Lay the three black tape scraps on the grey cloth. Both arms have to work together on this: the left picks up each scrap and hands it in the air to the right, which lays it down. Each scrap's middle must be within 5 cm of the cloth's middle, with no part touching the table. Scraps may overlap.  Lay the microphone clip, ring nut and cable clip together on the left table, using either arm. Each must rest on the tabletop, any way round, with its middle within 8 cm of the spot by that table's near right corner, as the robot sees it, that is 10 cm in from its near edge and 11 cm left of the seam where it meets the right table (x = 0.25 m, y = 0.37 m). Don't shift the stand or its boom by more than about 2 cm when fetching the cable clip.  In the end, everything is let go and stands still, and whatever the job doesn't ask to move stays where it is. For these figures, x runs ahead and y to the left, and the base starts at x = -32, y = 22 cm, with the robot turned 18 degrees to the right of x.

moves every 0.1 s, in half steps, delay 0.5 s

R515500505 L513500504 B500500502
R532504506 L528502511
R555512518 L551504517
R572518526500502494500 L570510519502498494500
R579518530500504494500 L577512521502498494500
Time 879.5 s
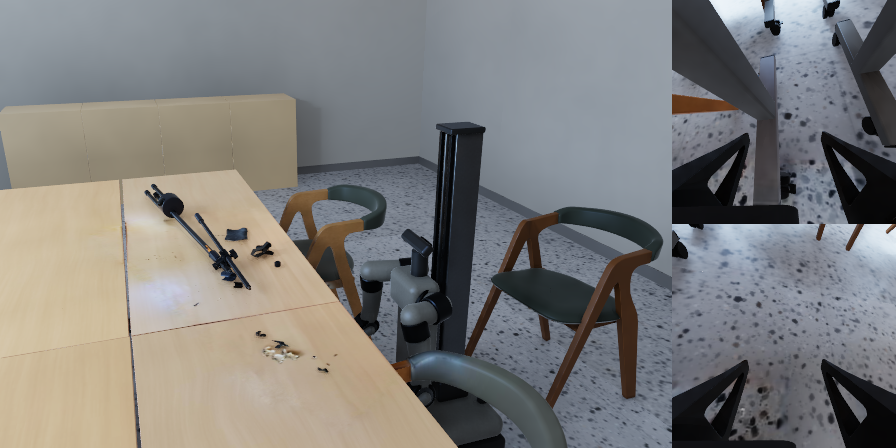C520 R418853748427567488467480592089e532799776 L460853615432565467472519594089e569800661

R577516527 L575510522
R578514526e575514514 L577510523502498494500e567514533
R579516528500502494500e577512510 L577510523502498494500e564510536
R579516524500500494500 L574508526
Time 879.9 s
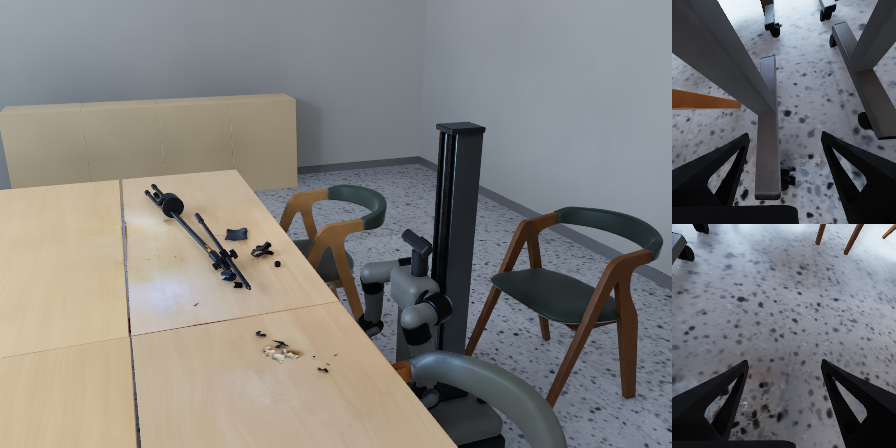C520 R423851749426566488466479592089e538801779 L466851617431564467472519594089e576802662

R577514521500500494500 L573508528505500497500
R579514524498500493500 L576510525504500495500
R579514522497500495500 L572510530504500495500
R579516522 L572510530504500495500
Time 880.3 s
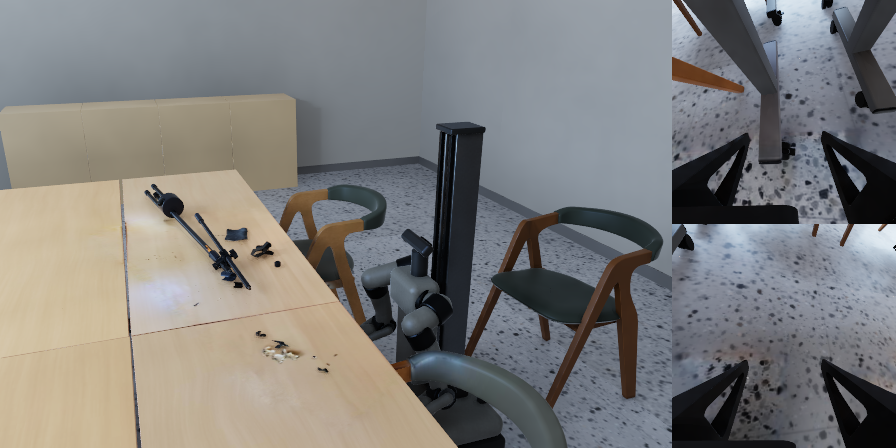C520 R437851755426567490468480593089e551804783 L480852620433566466471519594089e590804666

R580516520497500495500 L575508527504500495500
R578512519497500495500 L575506527
R578508519 L572508530505500497500
R578510519497500495500 L572508532505500497500
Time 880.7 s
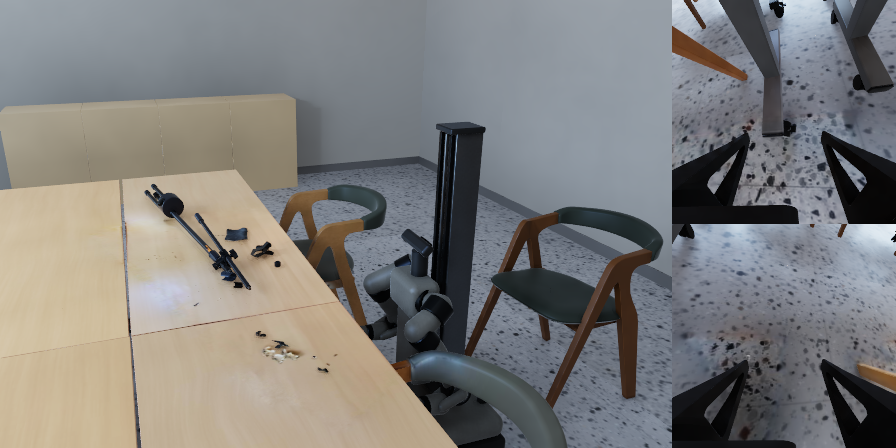C520 R449851760427568491469479593089e563804786 L493852623434566465470520593089e601804671

R580512520498500493500 L570506529
R575506516497500495500 L568502529505502497500
R567500514 L567502528506500496500
R545504504 L537500521
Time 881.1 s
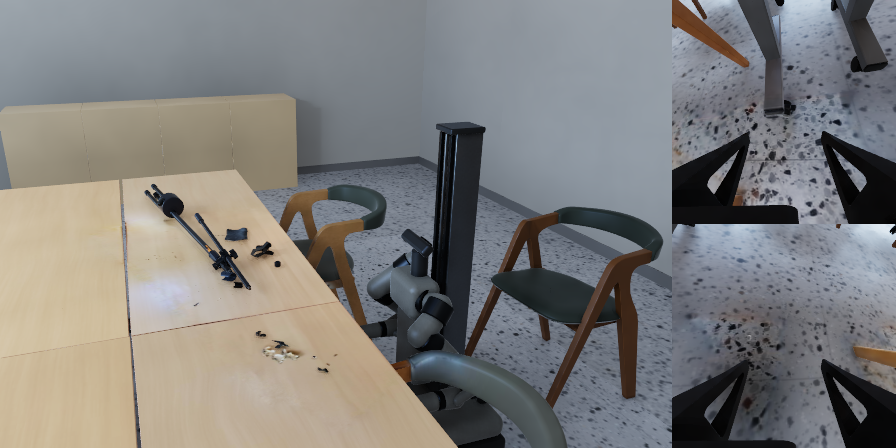C520 R465852766428569491470480593089e579801790 L509852628436568465470520593089e615801677

R529482514e430400624 L529478509e524392337
R515462507504500495500 L520464502497498495500e512396361
R516470503501498496500 L525474502498504493500e501400406
R516484503 L514484502
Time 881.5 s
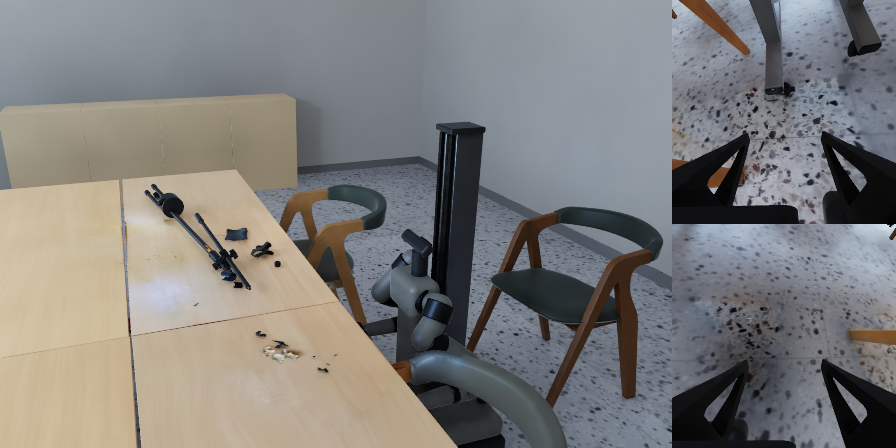C520 R478852770429569492471481594089e590795794 L522853633437570466470518594089e627795681

R511466504e496442507 L511466506
R501438498e499442504 L499438504
R506450496 L503450505
R508448502 L503442503
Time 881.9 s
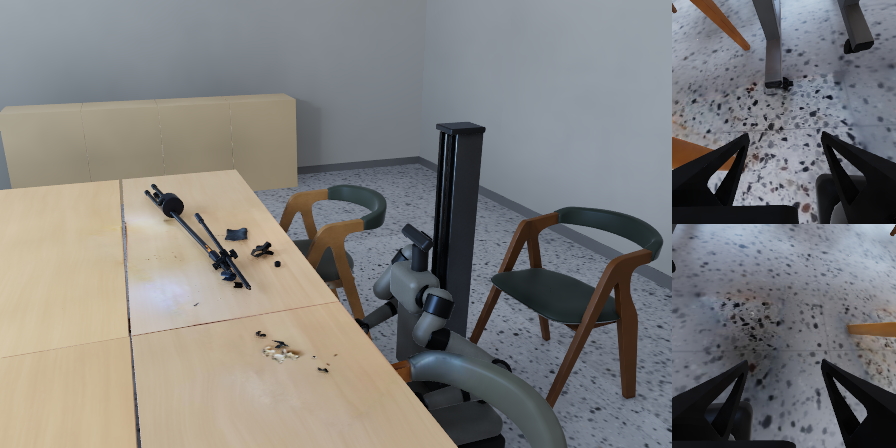C520 R483849771430570492470480593089e583780811 L527849635438570466469518593089e632781665

R506440502 L499434502
R508450501 L505450504
R508446502 L503442503
R506438502 L501434503
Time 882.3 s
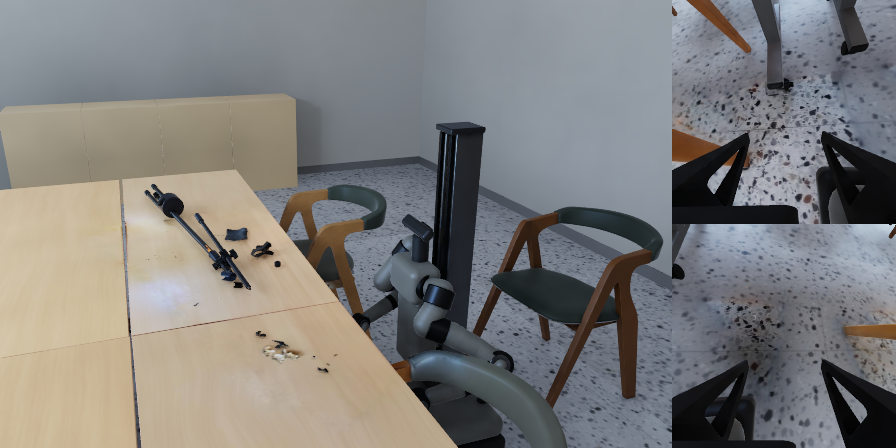C520 R483842771430571491470482594089e582771811 L528843635438571467470518594089e632770660

R506450500 L505450504
R508446502 L503442503
R505438504 L499434502
R506450500 L505450504
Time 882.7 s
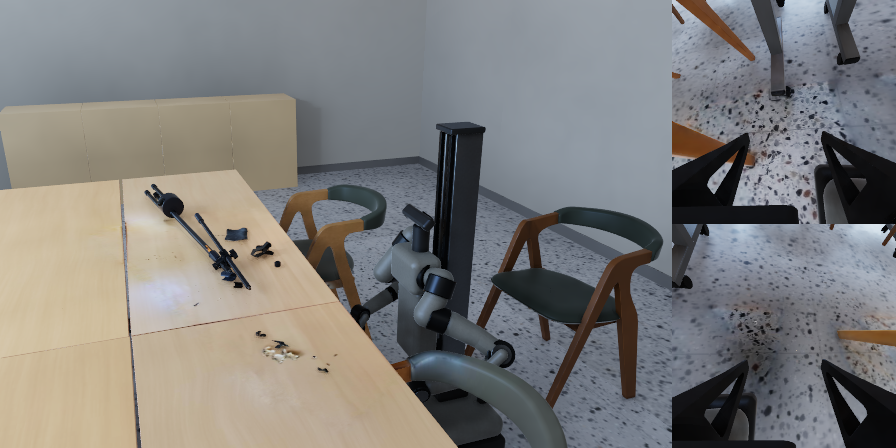C520 R483833771430570491470481594089e582762811 L528833635437570467470518594089e632761660

R508446502 L503442503
R506438502 L499432502
R507448498 L505450504
R508448502 L503442503
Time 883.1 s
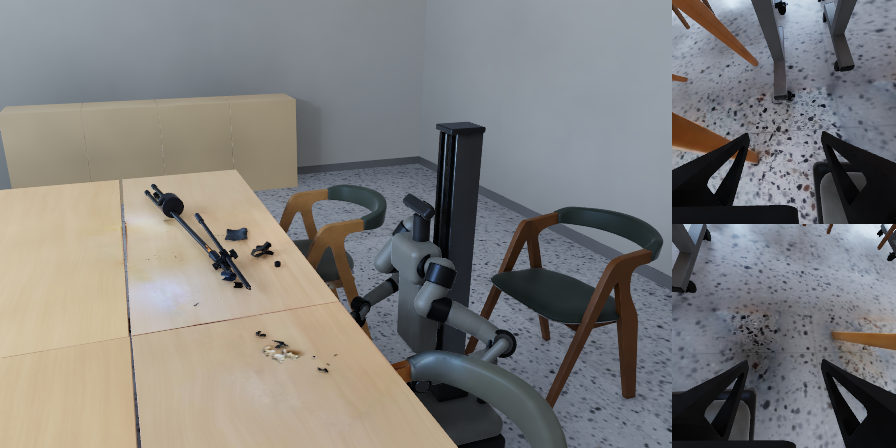C520 R484823771430571492469481593089e582752811 L528824635438571467470518594089e632751660

R506440502 L501434503
R506450500 L505450504
R508446502 L503442503
R503438503 L499434502
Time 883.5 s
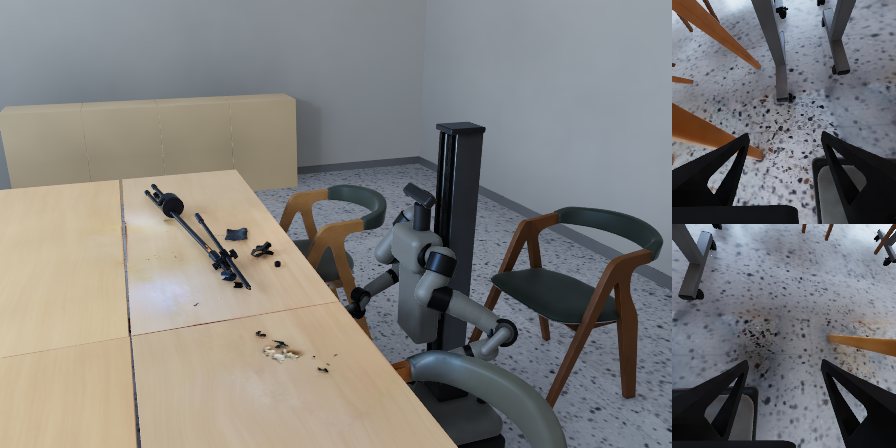C520 R483813771430571491469481593089e582742811 L528814635438571467471518594089e632741660

R504448499 L503450503
R508446502 L503442503
R503438503 L499432504
R508450501 L505450504
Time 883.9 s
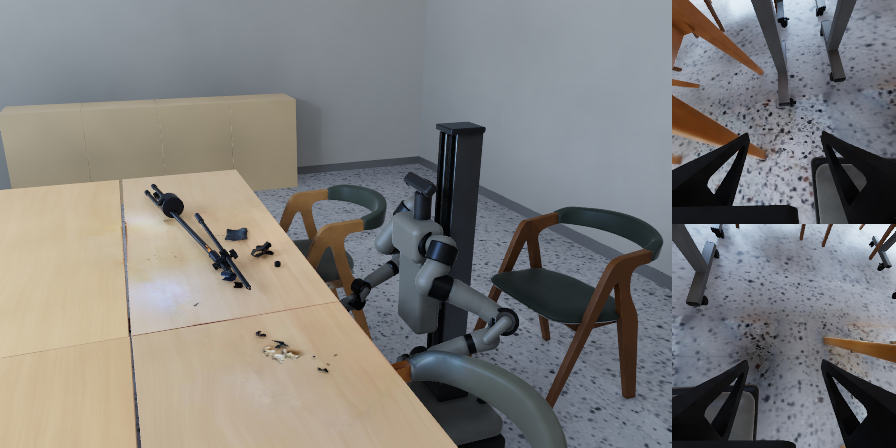C520 R484804772430571492470481593089e582732811 L528804635437570467470518594089e632731660

R510446503 L503442503
R506438502 L501434503e501440509
R506450500 L505450504
R507446504 L503442503
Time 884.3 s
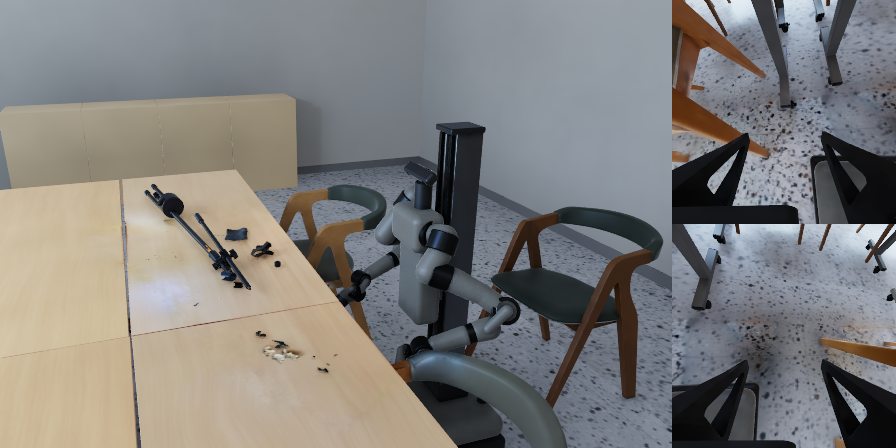C520 R484794771430571491469481593089e582723812 L528795635438571467471518594089e632722660

R506438502 L501434503e501440509
R507450498 L505450504
R508446502 L503442503
R506440502e502436501 L499434502e501442509
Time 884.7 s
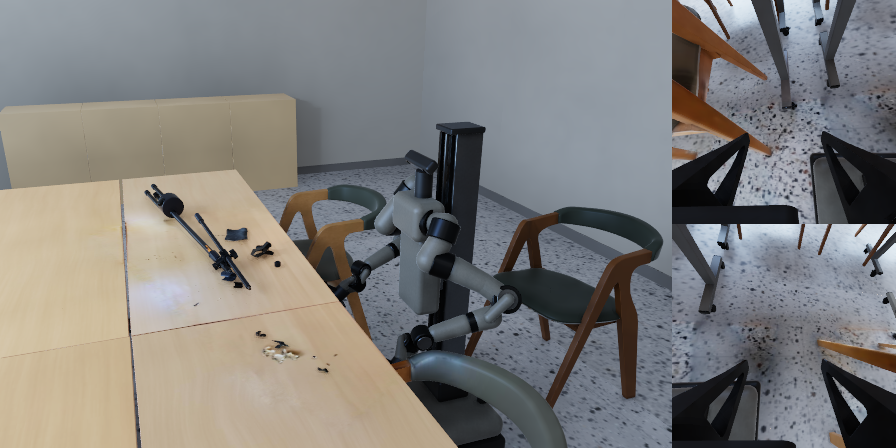C520 R483784771430571491469481593089e582713812 L528785635438571467471518594089e631712660

R507450498 L503450503
R507446504 L503442503
R505438504 L499432502
R506450500 L505450504
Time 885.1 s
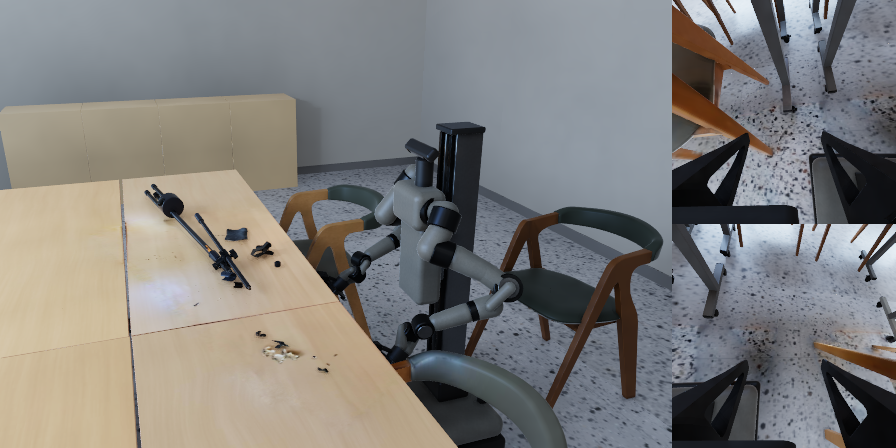C520 R483774771430571492469481593089e582703811 L528775635437570467470518594089e631702660

R508446502 L503442503
R506438502e502436501 L501434503e501440509
R507448498 L505450504
R508446502 L503442503
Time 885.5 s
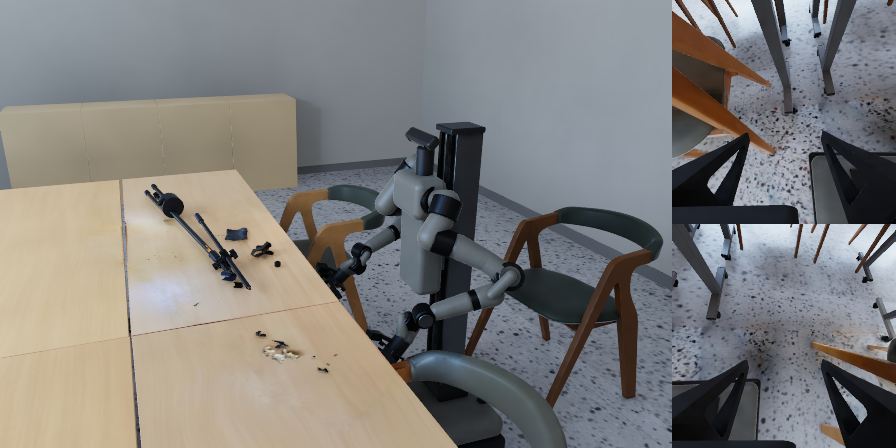C520 R484765771430571491469481593089e582693811 L528765635438571467471518594089e631693660

R506438502 L499434502
R506450500 L503450503
R507446504 L503442503
R505438504 L499432504e502440507
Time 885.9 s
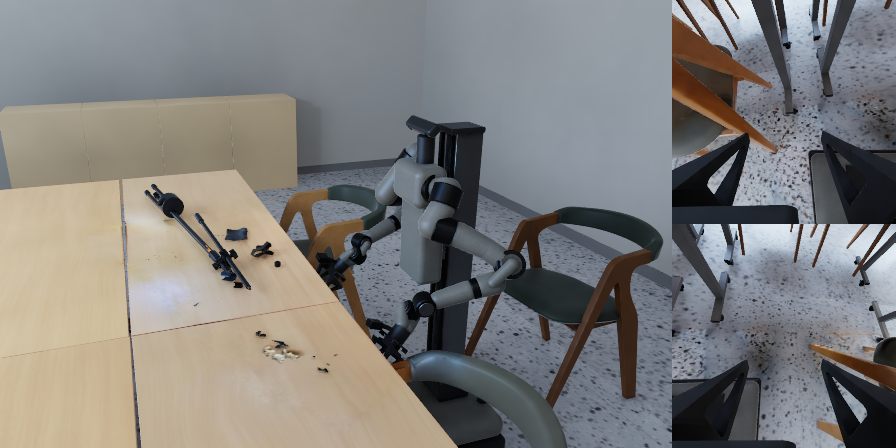C520 R484756771430571491469481593089e582685811 L528757635438571467471518594089e631684660

R506450500 L505450504
R508446502 L503442503
R506438502e502436501 L501434503e501440509
R507448498 L505452504
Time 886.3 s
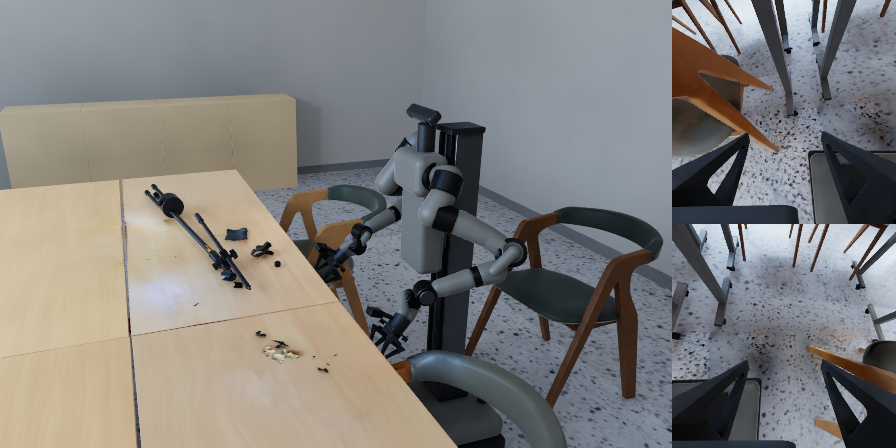C520 R483745771430571491470481593089e582674811 L528746635438571467470518594089e631673660

R510448503 L503442503
R505440504 L501434503
R506450500 L503450505
R508446502 L503442505
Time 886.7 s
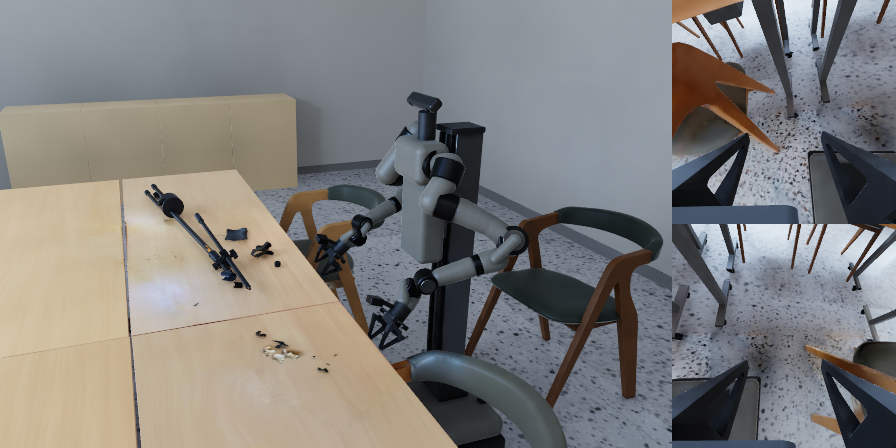C520 R484735772430571492469481593089e582664811 L528736635438571467470518594089e631663660

R506438502 L499432502
R506450500 L505450504
R507446504497500501500 L503442503
R505438504501500498500e499434502 L501434503e500438506
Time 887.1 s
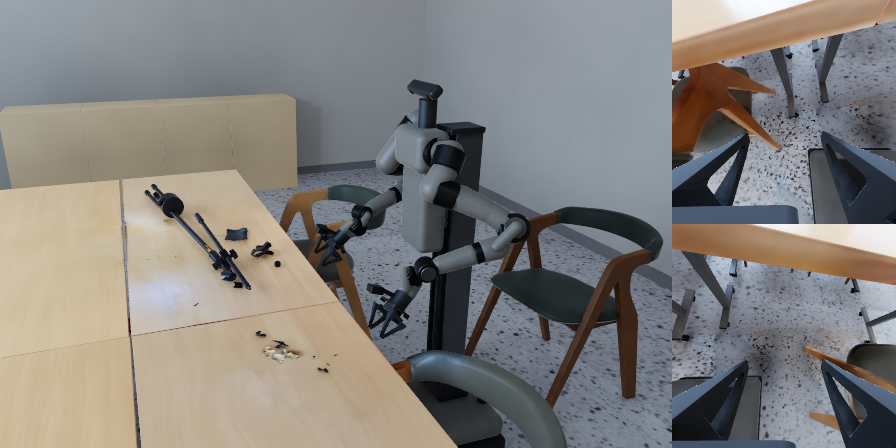C520 R483725771430571491469481593089e582654811 L528726635438571467471518594089e631653660

R507448498498500499500 L503452503
R499448497496500501500 L493446502501502503500
R494444498496498499500 L487440500503502503500e503470524
R477434488492494498500 L470432496507504504500e499492527
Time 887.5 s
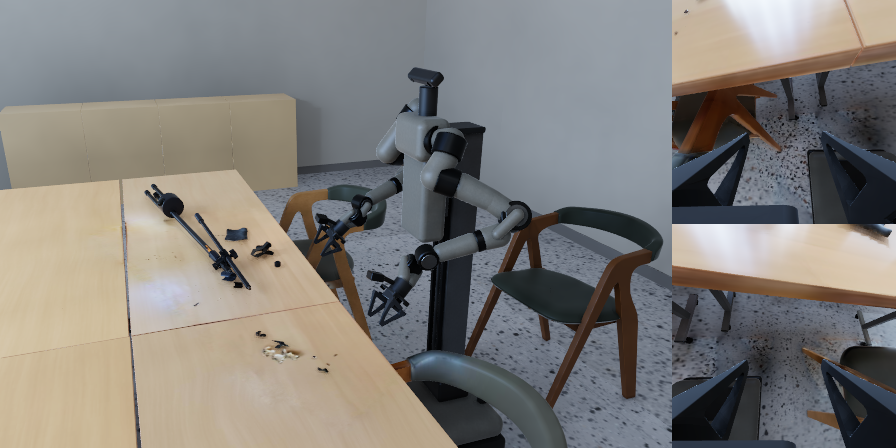C520 R483716772430571492470481593089e582645811 L528716635437570467470518594089e631644660

R465438484492492498500 L458434493509506505500
R466448481490492497500e504518476 L455442496511506506500
R463446477490492499500e507526466 L452440493508508507500e480518510
R459446482488496498500 L451440495509508505500e476502477
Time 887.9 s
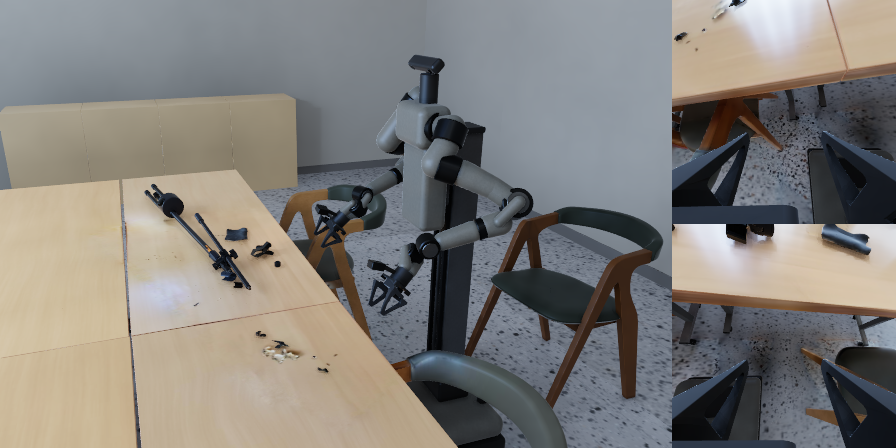C520 R483706771430570491470482594089e582636812 L528707635438571467471518594089e631635661

R458444482490494499500 L454442491509506505500
R458442482492492499500 L452438486505508504500e471476434
R459444482492492499500e449482521 L455440489505508504500
R459446482492494499500 L457442490505508504500
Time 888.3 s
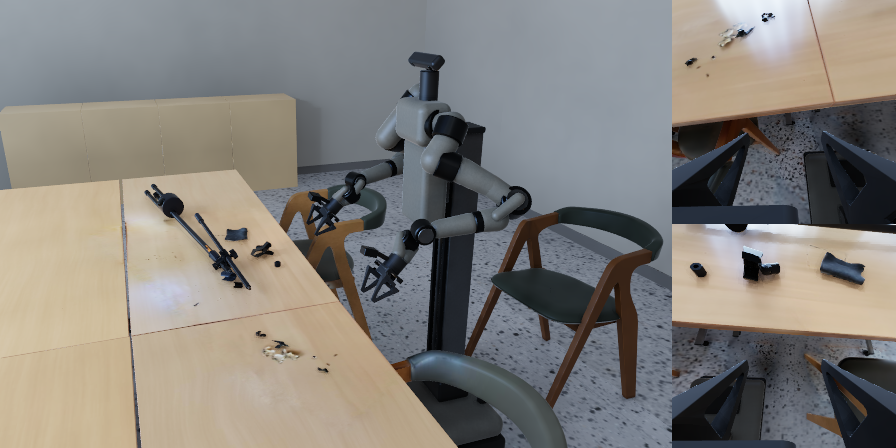C520 R476694768431570483464487592089e579633813 L520695633434570473474513596089e630635661

R462448481492492498500 L457444490505508504500e467506485
R467456485494494498500 L464454494505506504500e471516499
R475466487494496500500e485516482 L469462498507504504500
R489486494e500516481 L484480503506502502500
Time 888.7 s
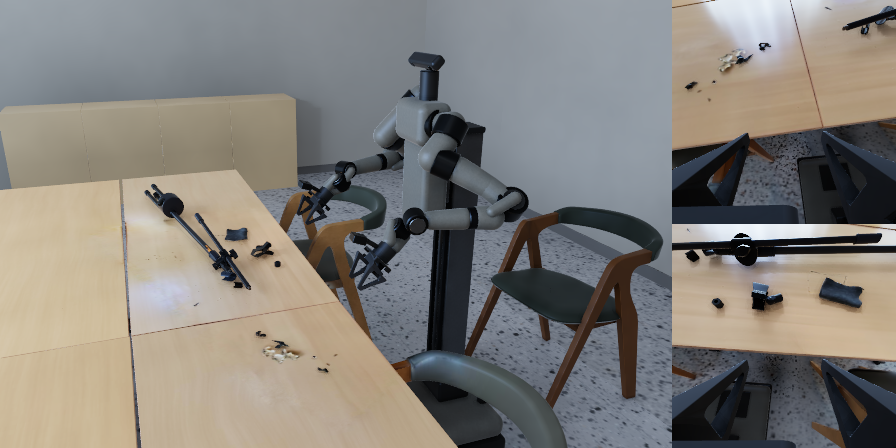C520 R469684765432570476461493592089e572632816 L512685631431569480478506597089e625633654

L493490502e494510511
R503502499 Le498510514
R505502497
R505504497 L500498506
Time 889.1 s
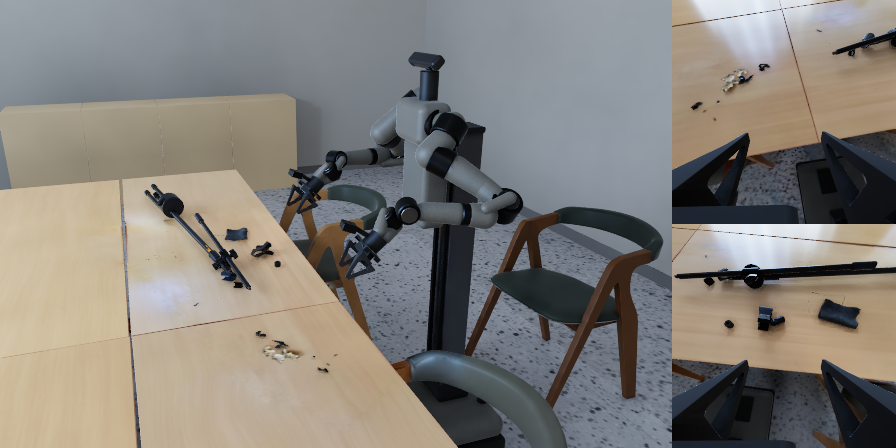C520 R460672762433568470457497590089e563631817 L504674629428568485482503598089e619633648

R503502499 L499498504
hold
R504502499
R503502499
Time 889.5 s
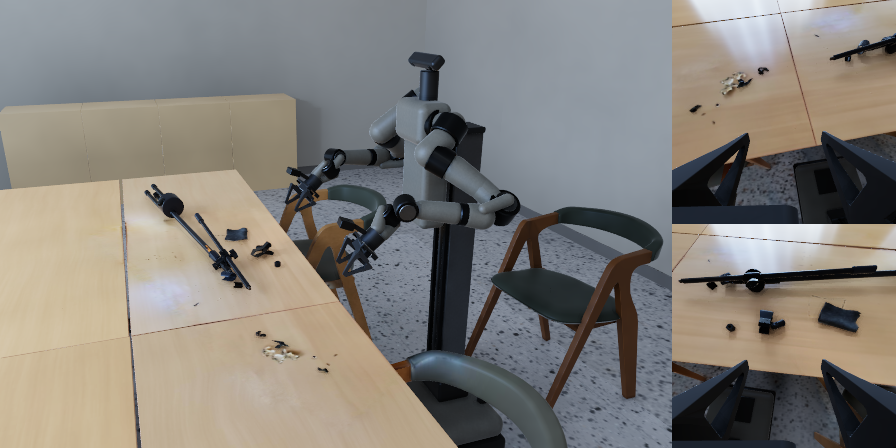C520 R459671762433568469456498590089e563633815 L502672628428568486482501598089e617634648

hold
B504502500
B509504500
B513506500
B516507500
B517508500
B517508500
B517508500
B517508500
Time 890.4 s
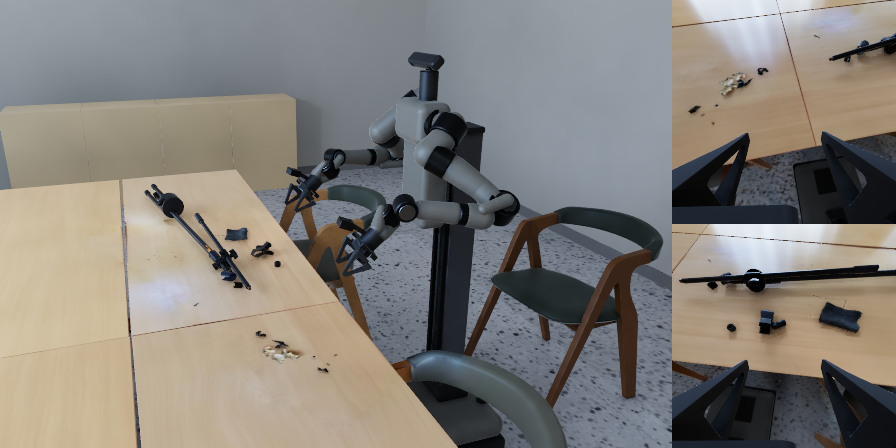C520 R458671761434568469456499590089e562633814 L501672628428568487483500598089e617634647

B517508500
B517508500
B517508500
B517508500
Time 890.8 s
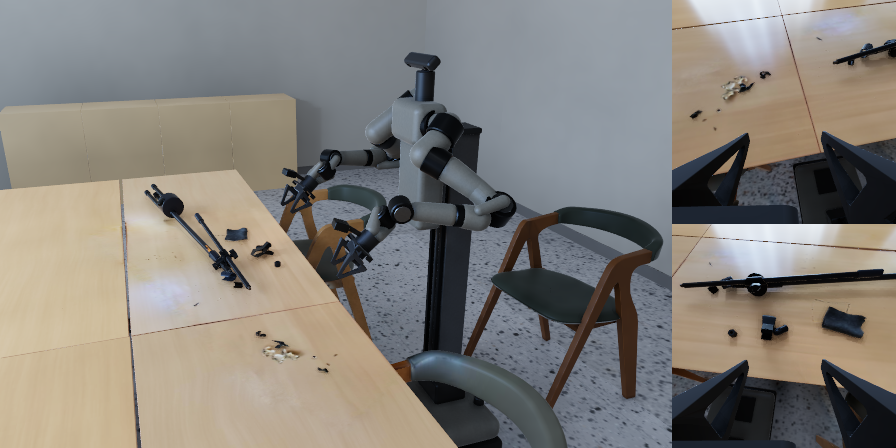C520 R455671758434568468456499590089e558633811 L498672625428568487483500598089e613634644

B517508500
B517508500
B517508500
B517508500
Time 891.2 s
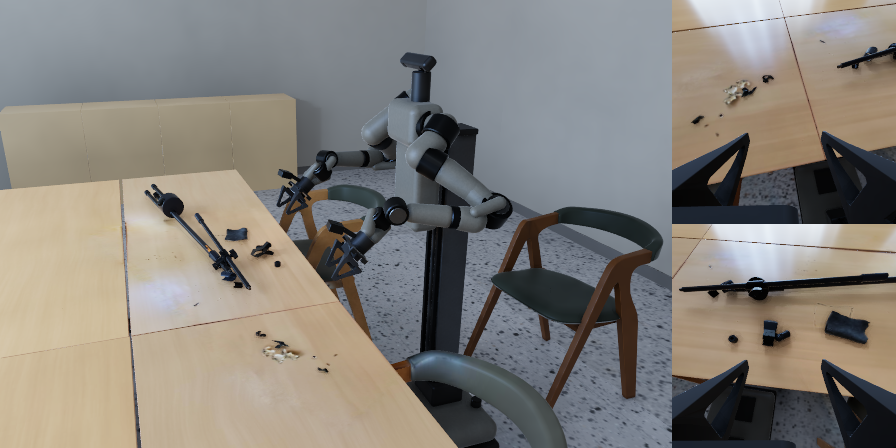C520 R451671754434568469456499590089e555633808 L494672622428568487483500598089e610634641

B517507500
B517507500
B517507500
B517508500
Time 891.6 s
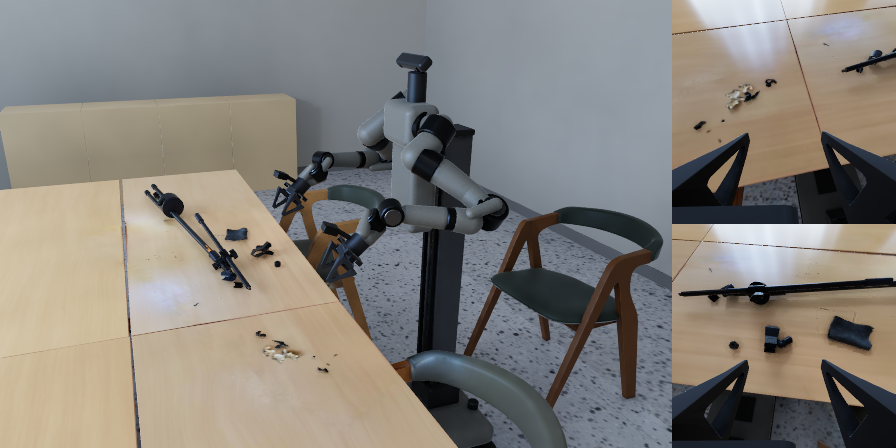C520 R448671751434568469456499590089e551633805 L491672618428568487483500598089e606634638

B517508500
B517508500
B517508500
B517508500
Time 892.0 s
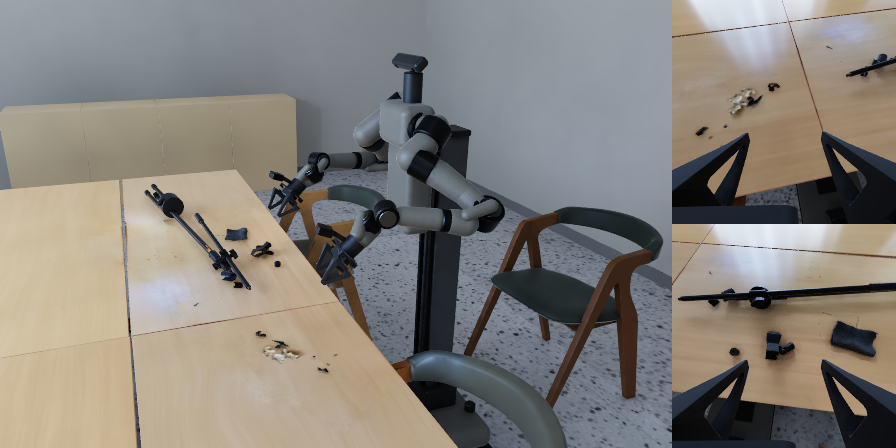C520 R444671748434568469456499590089e548633802 L487672615428568487483500598089e603634634

B517508500
B517508500
B517508500
B517508500
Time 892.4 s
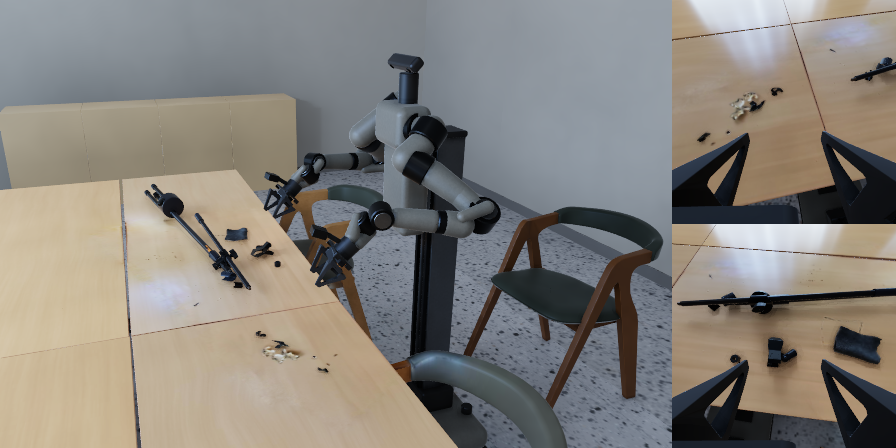C520 R440671745434568469456499590089e544633799 L484672612428568487483500598089e599634631

B517508500
B518508500
B518508500
B518508500
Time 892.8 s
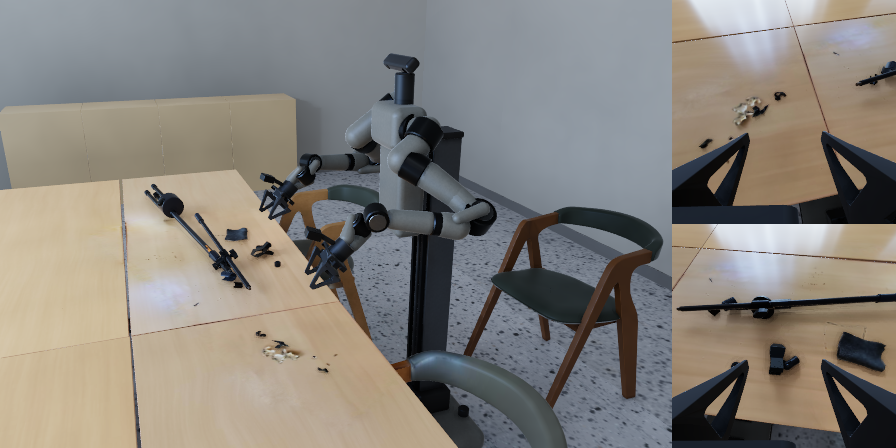C520 R437671741434568469456499590089e540633795 L480672609428568487483500598089e595634628

B517508500
B517508500
B517508500
B517508500
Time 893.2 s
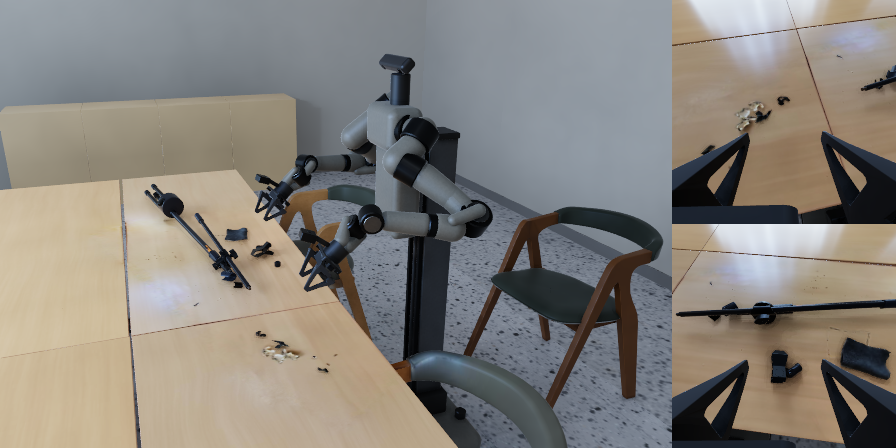C520 R433671738434568469456499590089e537633792 L476672605428568487483500598089e592634625

B517508500
B517508500
B517508500
B517508500
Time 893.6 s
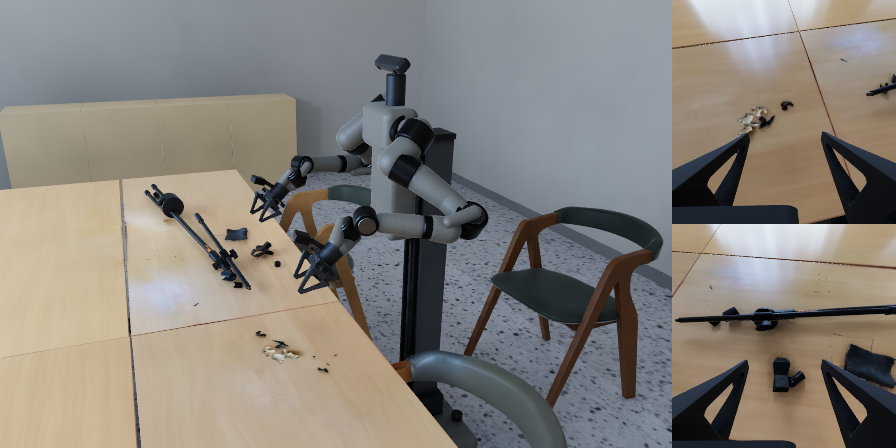C520 R430671735434568469456499590089e534633789 L473672603428568487483500598089e588634622

B517508500
B517508500
B517508500
B517508500
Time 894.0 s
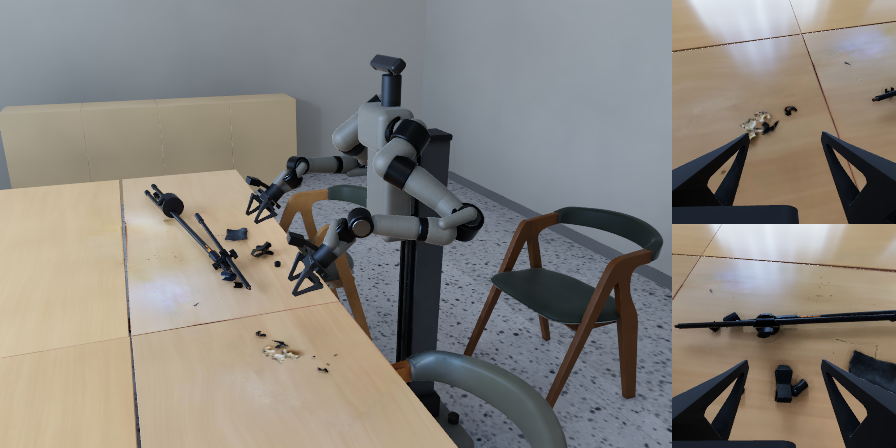C520 R426671732434568469456499590089e530633786 L469672599428568487483500598089e585634618

B517507500
B517507500
B517508500
B517508500
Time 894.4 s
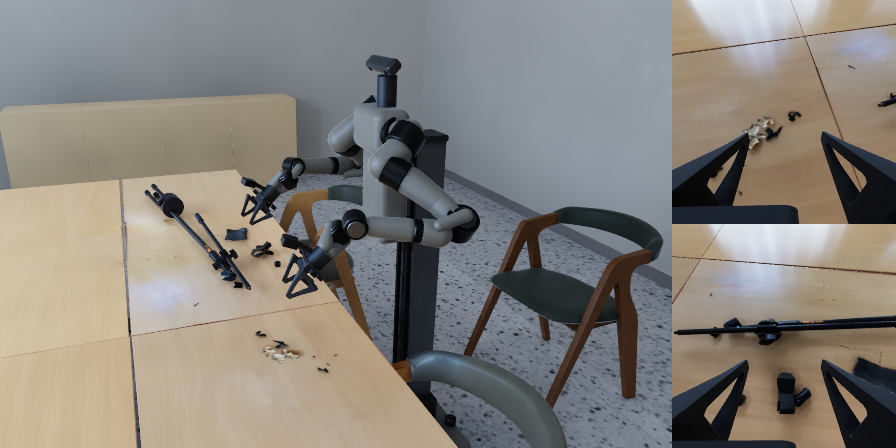C520 R422671728434568469456499590089e526633782 L465672596428568487483500598089e581634615

B517508500
B513506500
B508504500
hold
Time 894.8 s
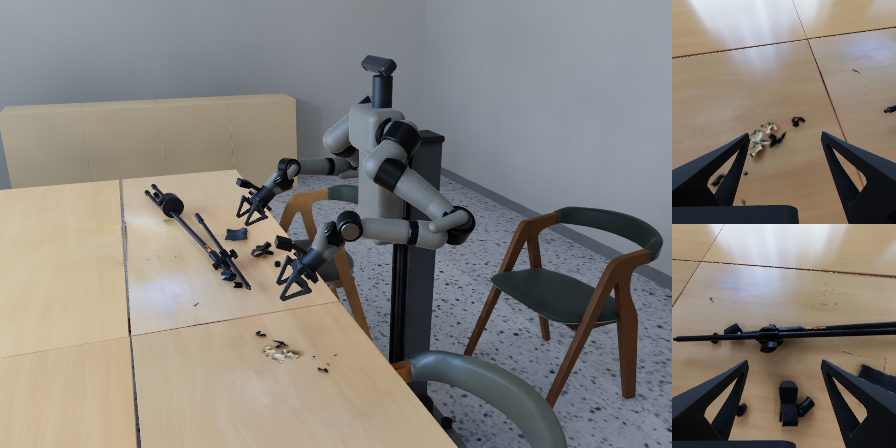C520 R419671726434568469456499590089e523633779 L462672593428568487483500598089e578634612

hold
hold
hold
L499504504497506495460
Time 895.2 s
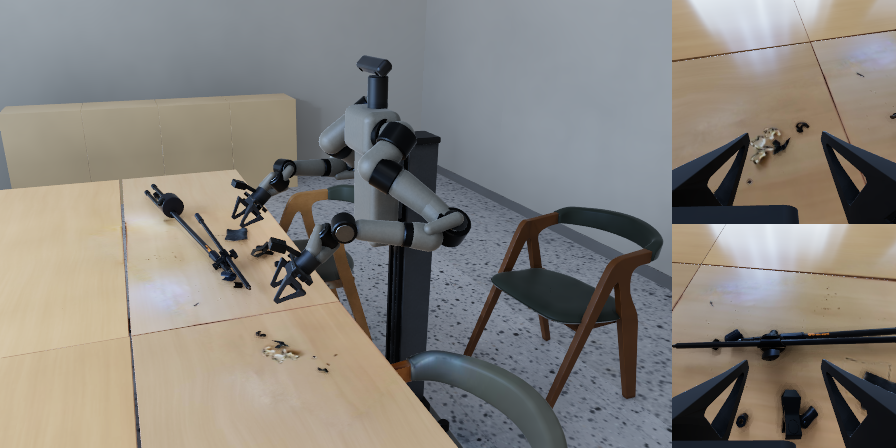C520 R416671722434568469456499590089e519633776 L459672590428568487483500598089e574634609

L496510505495512490460
L491516510493520483472
L491524510492522479493e464480461
L487524506489524475500e457476457
L485522506489526475500
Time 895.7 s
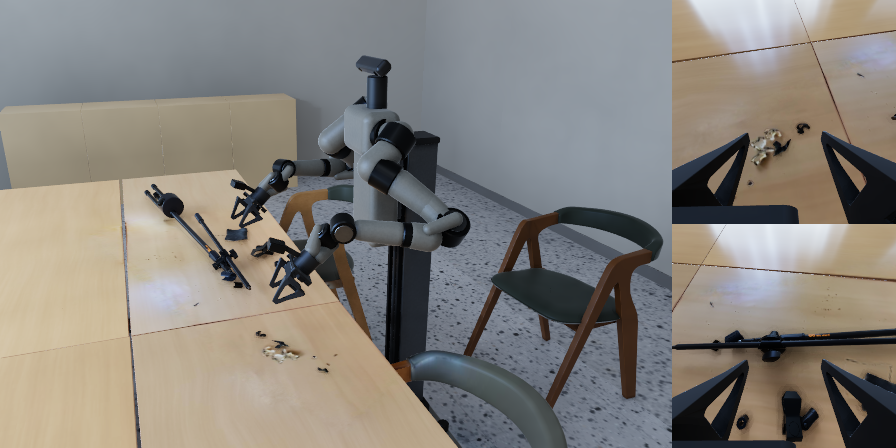C520 R415671722434568469456499590089e519633775 L458672589428568487483501599082e573633607

L486520504489526475500
L487518500487526477500
L487518502489526477500
L485518499487526477500
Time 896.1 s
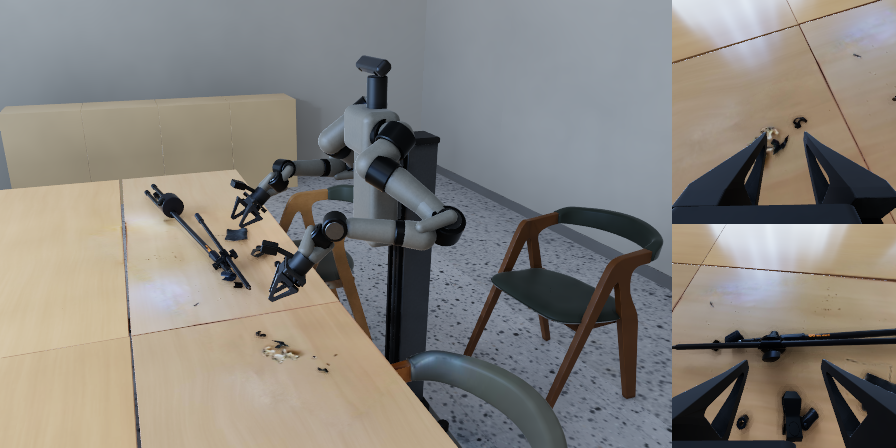C520 R415671722434568469456499590089e519633775 L456676592435576494498505600045e568629600

L482516498487526477500
L479512499489526477500
L475508498488524479500
L473510504489524482500
